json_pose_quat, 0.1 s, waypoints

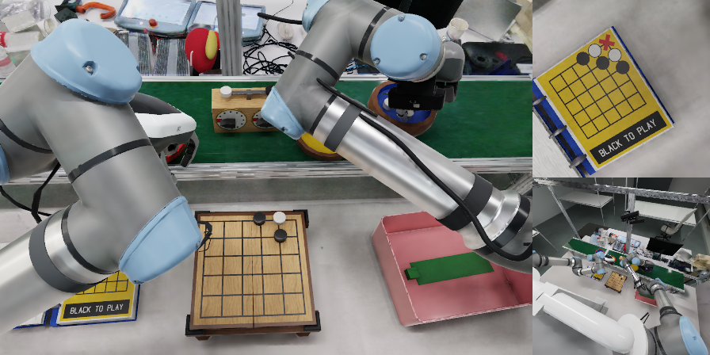R 695 -401 66, 6 14 -99, 68 -73 -6, 27, tips -36 108 200, -34 151 201, -24 122 123, -45 121 109, -64 116 91. L 558 94 63, -28 -32 -90, 93 -33 -17, 34, tips 40 106 197, 36 154 199, 26 121 120, 47 120 105, 66 113 87. Camera 194 -24 623, 52 -8 -85, -7 -100 5
{"right": {"position": [0.695, -0.401, 0.066], "rotation": [0.053, -0.928, -0.365, -0.051], "gripper": 0.027, "thumb": [-0.036, 0.108, 0.200], "index": [-0.034, 0.151, 0.201], "middle": [-0.024, 0.122, 0.123], "ring": [-0.045, 0.121, 0.109], "little": [-0.064, 0.116, 0.091]}, "left": {"position": [0.558, 0.094, 0.063], "rotation": [0.047, 0.786, 0.578, -0.214], "gripper": 0.034, "thumb": [0.040, 0.106, 0.197], "index": [0.036, 0.154, 0.199], "middle": [0.026, 0.121, 0.120], "ring": [0.047, 0.120, 0.105], "little": [0.066, 0.113, 0.087]}}

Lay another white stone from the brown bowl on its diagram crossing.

{"right": {"position": [0.693, -0.398, 0.080], "rotation": [0.054, -0.928, -0.365, -0.050], "gripper": 0.000}, "left": {"position": [0.596, 0.185, 0.088], "rotation": [0.051, 0.686, 0.705, -0.172], "gripper": 0.049, "thumb": [0.040, 0.104, 0.197], "index": [0.036, 0.156, 0.199]}}
